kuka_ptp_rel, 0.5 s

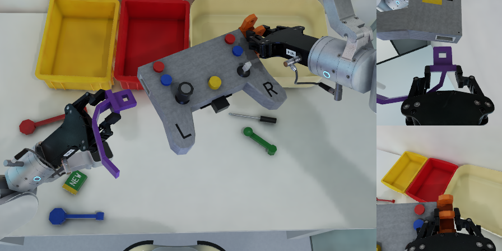R joints 92 60 -76 -104 115 45 -22, 544 -132 326, 65 50 -57, 51 -84 -16, 24. L joints -67 69 103 -109 91 58 31, 399 123 317, 43 -74 52, 89 46 -8, 39. Camera 162 5 857, 37 -3 -93, 2 -100 3

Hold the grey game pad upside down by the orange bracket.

R: GRIP(0.0)
L: PTP_REL {A1 6.20, A2 -1.82, A3 -7.95, A4 2.24, A5 11.65, A6 3.42, A7 -7.74}
L: GRIP(0.0)
